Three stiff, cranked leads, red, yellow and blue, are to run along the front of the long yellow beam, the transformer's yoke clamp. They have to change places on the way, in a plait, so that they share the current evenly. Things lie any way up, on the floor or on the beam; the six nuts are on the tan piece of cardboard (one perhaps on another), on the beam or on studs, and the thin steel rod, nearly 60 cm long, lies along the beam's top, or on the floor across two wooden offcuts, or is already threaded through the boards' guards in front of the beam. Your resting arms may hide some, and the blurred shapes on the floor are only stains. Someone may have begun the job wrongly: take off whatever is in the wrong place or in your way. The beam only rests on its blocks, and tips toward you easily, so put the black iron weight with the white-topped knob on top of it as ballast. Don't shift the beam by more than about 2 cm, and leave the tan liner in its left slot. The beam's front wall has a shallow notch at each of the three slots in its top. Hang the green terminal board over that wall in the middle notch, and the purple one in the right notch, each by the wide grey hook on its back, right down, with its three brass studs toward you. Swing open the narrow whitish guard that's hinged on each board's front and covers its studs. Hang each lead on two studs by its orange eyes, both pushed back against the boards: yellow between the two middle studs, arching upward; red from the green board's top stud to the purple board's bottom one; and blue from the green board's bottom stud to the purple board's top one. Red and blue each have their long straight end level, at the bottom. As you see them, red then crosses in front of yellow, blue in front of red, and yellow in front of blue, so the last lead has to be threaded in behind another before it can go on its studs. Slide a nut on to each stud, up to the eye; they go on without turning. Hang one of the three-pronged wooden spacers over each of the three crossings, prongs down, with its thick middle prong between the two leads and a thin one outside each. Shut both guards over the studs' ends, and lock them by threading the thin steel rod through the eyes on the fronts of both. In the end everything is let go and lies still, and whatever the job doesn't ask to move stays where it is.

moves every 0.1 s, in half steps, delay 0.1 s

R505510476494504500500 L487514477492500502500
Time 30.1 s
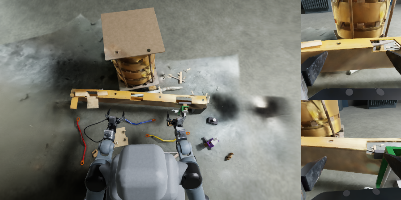C568 R547792346487528595599501513102e576764183 L440785344513522597599500487102e420767181

R511522453488506501500 L474528456484500501500
R526536423482508501500 L458544428476500503500e457434449
R541546406476512501500e514422435 L447554409468500506500e451416441
R554552397472512500500e520410437 L442564397463500508500
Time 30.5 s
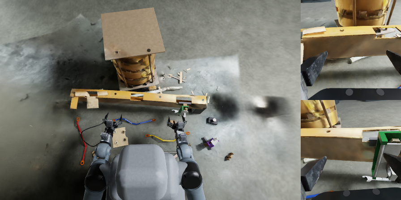C568 R551798335492537593600502508102e575757176 L434792334512535593599499487102e416759175

R558552397470510500500 L440562394464500506500
R570554398470510500500 L436566392462500506500
R574552400472508500500 L436564392462500506500
R580554402470508498500e516418469 L436564392462500506500
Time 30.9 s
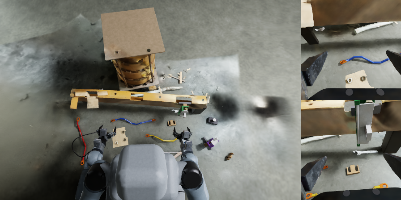C568 R561807317497553585600505501102e577741166 L423804315511557582599499487102e411744165

R582554404468510498500e517426477 L436564392462500506500
R583554407468508498500 L436564392461500508500e457422490
R583554407470508500500 L436566392461500508500e448424499
R589554407468508498500 L441560403466502506500
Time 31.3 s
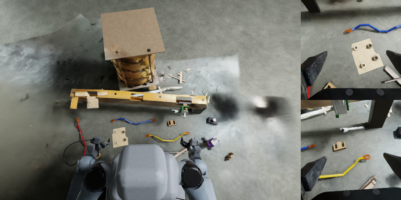C568 R579820295502572570600505493102e580726160 L410819291508579561599499488102e405728160

R589554407466508498500 L447552413470500504500
R589550411468510498500 L460538434478500503500
R587550411466510500500e551460517 L473528452484500501500e457458516
R577546420468508500500e567458526 L485516475492500502500e455460519
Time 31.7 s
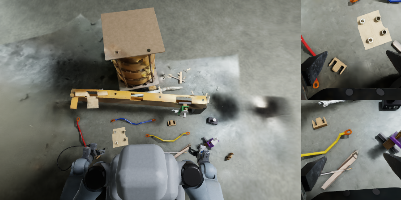C568 R596831277505586551599503485102e584719160 L401828275506589545599499488102e399719161

R570540430472506498500 L493506490
R551530445478506499500 L502502494
R540522460484504499500e547472527 Le473480514
R519510483492502500500e541472522 Le473480514
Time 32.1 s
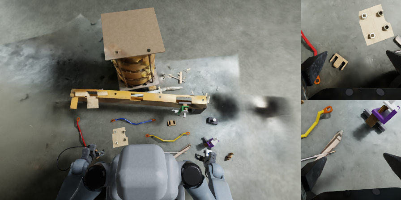C568 R608838264507594534598500480102e593714164 L399829273506590543599500488102e394715163

R509504488 L502502496
R500502496
hold
hold
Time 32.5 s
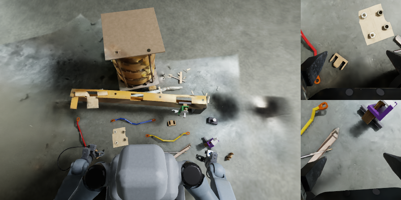C568 R610839262508595532598499480102e597711167 L399829273506590543599500487102e392713165

R513506519506500498500
R530510542512502497500
R550518571518502493500e538526532
R561522590525504491500e544538541
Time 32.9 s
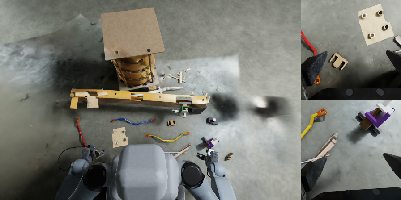C568 R614841268509592538598499479102e599714168 L399829273506590543599500488102e391712165

R567526596525504489500
R569530598525506491500
R570530608527504491500
R570534608524504493500
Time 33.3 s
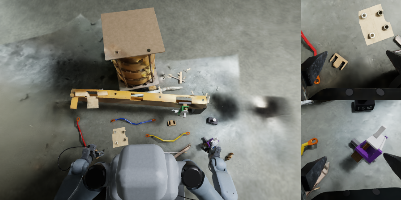C568 R627845289516583553597497475102e605726177 L399829273506590543599500488102e391712165

R568540606520504495500
R566542606518504495500
R562548604516502497500
R560554602512502499500
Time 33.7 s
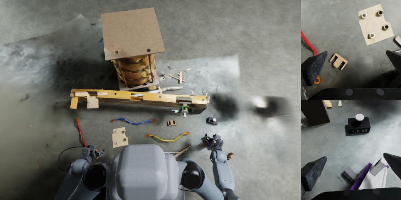C568 R640853311520573565596497473102e609742190 L399829273506590543599500488102e391712165

R561562598508500498500
R557566597504498500500
R551564581500496500500
R546556571500496500500
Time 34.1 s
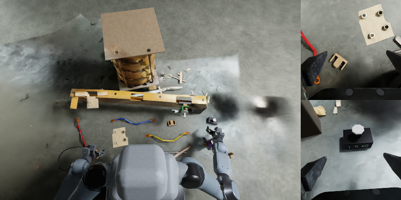C568 R650865330519570569597499474102e610756209 L399829273506590543599500488102e391712165

R535544550
R526536538500498502500
R509522519
R506508504
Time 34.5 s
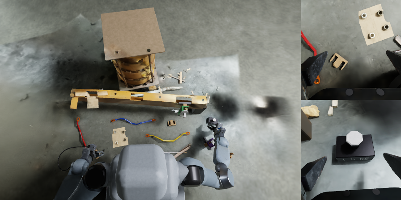C568 R656873340517570569597500477102e609763224 L399829273506590543599500488102e391712165

hold
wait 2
R501522520498502500500
R504540538
R504536540
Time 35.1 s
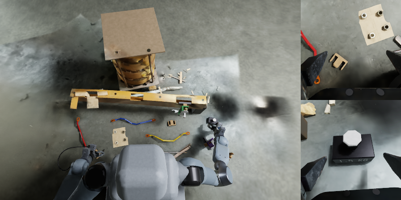C568 R657877342517571568597499476102e608765229 L399829273506590543599500488102e391712165

R511528527
R513524521
R509524521
R505514512500502500473
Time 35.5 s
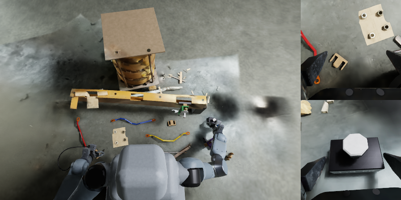C568 R658883348517571568597500476102e605768240 L399829273506590543599500488102e391712165

R504506502500502500473
R502502498500500498481
R500500500500500500488
R500500498500500500487
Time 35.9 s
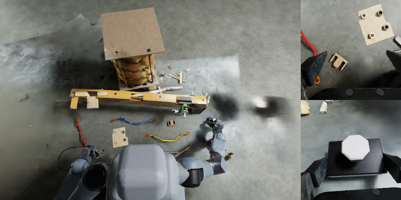C568 R658884349517571568597500476088e604769242 L399829273506590543599500488102e391712165

R500500498500500500487
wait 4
R500486500
R500470500
R504458504
R509444515
R513446527508500496490
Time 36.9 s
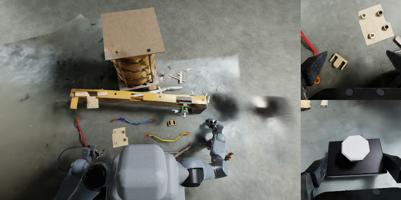C568 R656883345517574565597500476088e605768237 L399829273506590543599499488102e391712165

R514456535508500496490
R510468531508500498490
R511470527508500498490
R513470527508500498490
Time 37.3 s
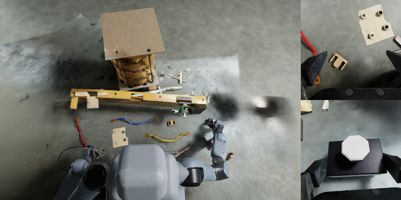C568 R657881345517574566597499475088e607767235 L399829273506590543599499488102e391712165

R513470527508500498490
R511474523
R507482518
R501490510
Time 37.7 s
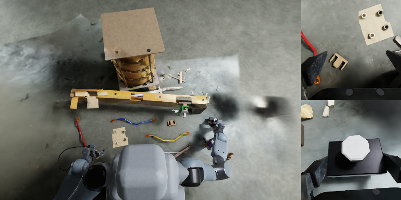C568 R658878348518572568597499475088e607766235 L399829273506590543599499488102e391712165

R500496502
hold
hold
hold
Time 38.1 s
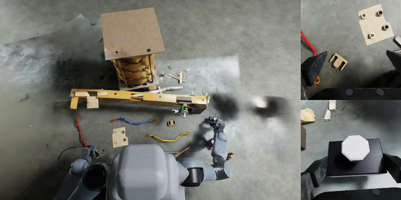C568 R658877349517571568597500476088e607766235 L399829273506590543599499488102e391712165

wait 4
R491480485500502496490
R482458469500502492490
R461428452503500488490
R445408443503500484490
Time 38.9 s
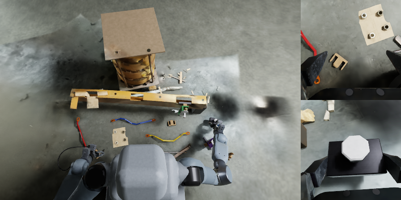C568 R657871344523570568596495473088e609763225 L399829273506590543599499488102e391712165

R427396442505498484490
R421392445507498484490
R417390451507496484490
R415392453507496486490
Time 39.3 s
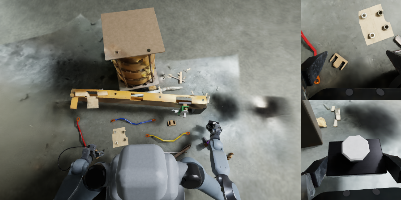C568 R646851332531565569595484472088e610752203 L399829273506590543599499488102e391712165

R408396459507496488490
R406396465507496488490
R401398474509496488490
R397398482511496491490e463478444
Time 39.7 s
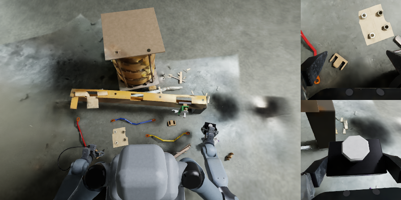C568 R628830324535559573593477473088e607743188 L399829273506590543599499488102e391712165

R390402492510494493490e465486454
R390404498510494495490
R385408508510492497490
R379414513508490498490
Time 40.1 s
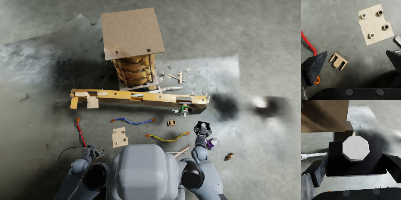C568 R607812323535553577593475475088e602740181 L399829273506590543599499488102e391712165

R378420525508490500490
R378422535510490501490
R377424547510490503490
R375430553510490505490
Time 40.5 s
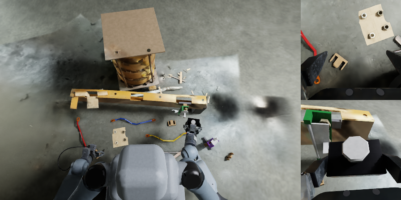C568 R584798327530551581595475481088e599747184 L399829273506590543599499488102e391712165

R376436563508490506490
R378442569508490508490
R379450581505490510490e491596650
R381458585503492512490e532566704
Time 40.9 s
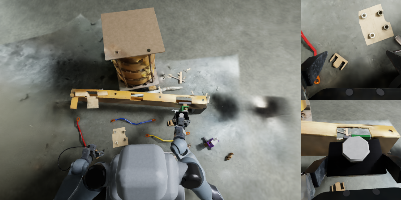C568 R559790338521551583597481487088e594765201 L399829273506590543599499488102e391712165

R390470598500490508490
R394478604497490510490
R406492611491494512490e471518691
R413502615487496511490e460504678
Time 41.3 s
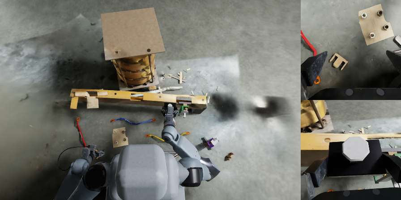C568 R537789356511558580599491493088e595775239 L399829273506590543599499488102e391712165

R434510610486498507490
R450518599486498507490
R470520574488500505490e477480587
R481516557490502503490e490476570
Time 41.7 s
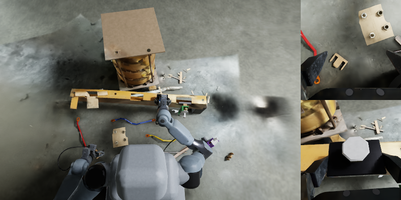C568 R525795374504569572600499495088e588775265 L399829273506590543599499488102e391712165

R490500535
R495490518
R490488507
R488490505
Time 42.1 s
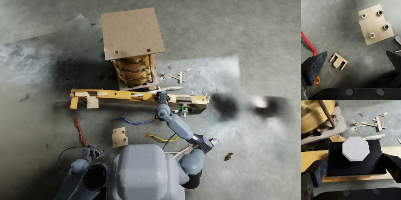C568 R524797379505572569600500493088e588772272 L399829273506590543599499488102e391712165

R488490505
R490490505
R494492506
R496494504
R496496502
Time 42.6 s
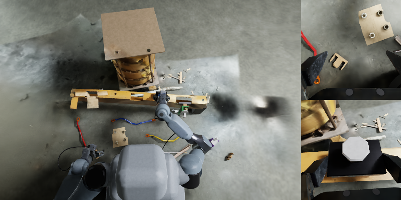C568 R523796380504572570600499494088e587772273 L399829273506590543599499488102e391712165

hold
hold
hold
R500506500
R500512500500498500490
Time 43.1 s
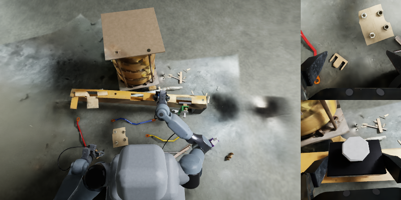C568 R523796380504571570600499495088e588772273 L399829273506590543599499488102e391712165

R500518500e533472514
R502522498e541464518
R506512500
R502508500
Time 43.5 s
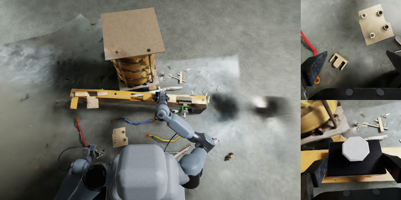C568 R522799380504571570600499495088e592768275 L399829273506590543599499488102e391712165

R502512500e525472515
R504510500e525472515
R508504502
R504500502
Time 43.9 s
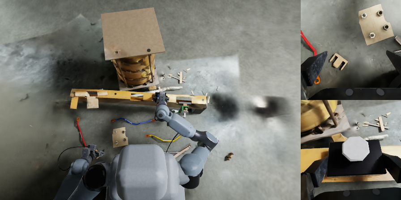C568 R522800380503572570600499496088e595764278 L399829273506590543599499488102e391712165

hold
R504500502
R504500502
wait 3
R502500500500500500515
R502500500500500500515
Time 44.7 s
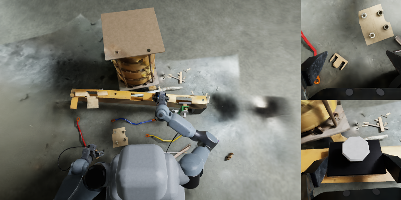C568 R522800380504571570600499495089e595764278 L399829273506590543599499488102e391712165

R500506496498498500512
R499524488
R501522488
R498514492
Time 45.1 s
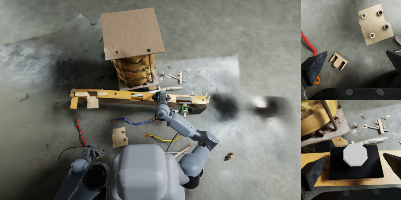C568 R523798381503570571600500496101e595764278 L399829273506590543599499488102e391712165

R500508496
R500504498
hold
hold
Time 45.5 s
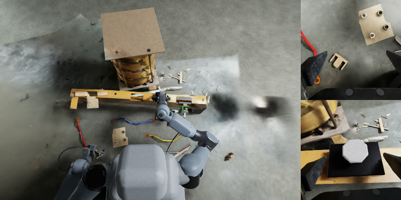C568 R523800380503571570600500496101e596764278 L399829273506590543599499488102e391712165

hold
R501492490
R499482482
R496464470e523472513
R496454462e529462520
R497458476
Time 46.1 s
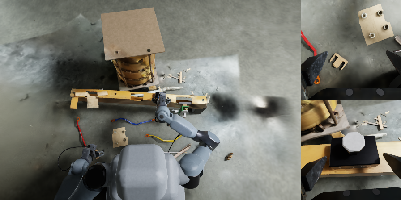C568 R523796375504572569600500495101e598761278 L399829273506590543599499488102e391712165

R495474486
R498488494e511480513
R498492500e509482513
R505494480510500503500
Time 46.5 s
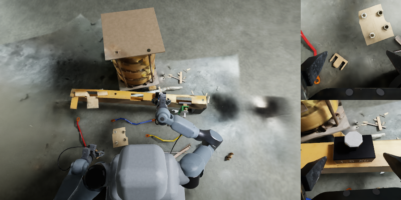C568 R522793372503572570600500496101e602758279 L399829273506590543599499488102e391712165

R511502455516498507500
R531514418518498507474
R548512401520502507474
R566514396518506505482
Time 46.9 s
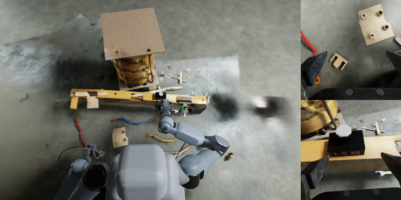C568 R528792363501562579600504495087e611754268 L399829273506590543599499488102e391712165

R580512400516510503500
R597514415516512501500
R604518430516514499500e553422415
R613530454518510493500e540424430
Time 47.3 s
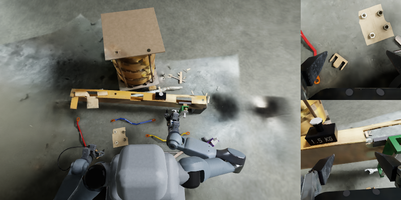C568 R544793347506551586599508489076e625742250 L399829273506590543599499488102e391712165

R614538474521506489500
R598550502525496485500
R569556520527486486500
R549552521519488487500
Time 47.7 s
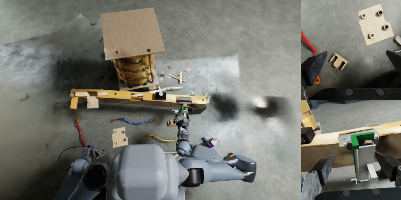C568 R566799344509532594599504489076e631729240 L399829273506590543599499488102e391712165

R529538520513490491500
R507516512508494496500
R506506504
hold
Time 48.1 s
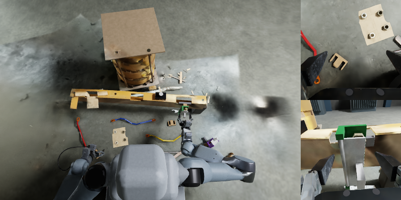C568 R571805347505523597600499495076e630731239 L399829273506590543599499488102e391712165

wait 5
R500508528
R503516558498502500500
R505506548
R504498534
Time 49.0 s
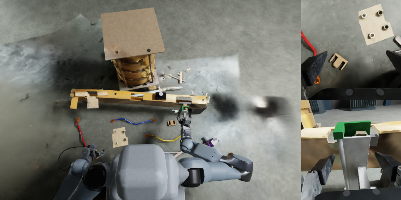C568 R571808353506524597600499494076e629734240 L399829273506590543599499488102e391712165

R502506528
R502504534
R504504534e490520497
R503500522502500500464e494514494
